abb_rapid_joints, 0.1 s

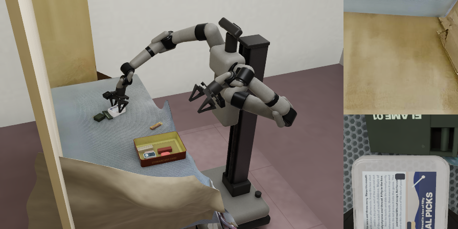R joints -60 42 -72 -59 64 39 -19, 527 -308 37, 30 15 -94, 43 -90 -1, 60. L joints 52 71 126 -141 5 -66 -67, 279 261 358, 79 0 -62, -3 100 -4, 89. Camera 829 1504 1233, -28 -78 -56, -94 33 0
T_ROB_R: MoveAbsJ [-60.4,41.5,-71.8,-59.5,63.7,39.0,-19.0], vmax, fine, tool0;
T_ROB_R: g_MoveTo 60.2;
T_ROB_L: MoveAbsJ [52.3,70.7,126.3,-141.1,5.1,-66.5,-67.3], vmax, fine, tool0;
T_ROB_L: g_MoveTo 89.4;

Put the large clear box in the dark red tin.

T_ROB_R: MoveAbsJ [-65.2,44.1,-72.4,-63.4,66.2,42.7,-18.9], vmax, fine, tool0;
T_ROB_R: g_MoveTo 19.5;
T_ROB_L: g_MoveTo 89.3;
